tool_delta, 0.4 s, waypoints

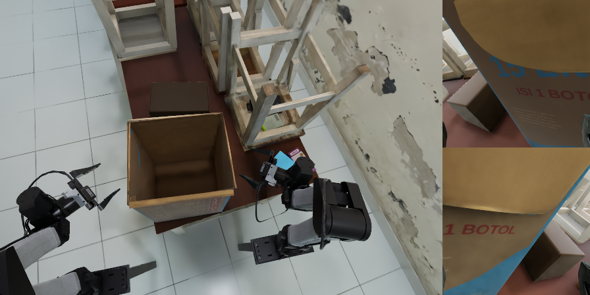R 153 776 273, -90 12 42, 33 -44 83, 98. L -310 752 201, 71 14 69, 60 38 -70, 98. Camera 1065, 7 92 39, 100 -7 0

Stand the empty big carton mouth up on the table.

R492494495498496507501 L490502494503495496501
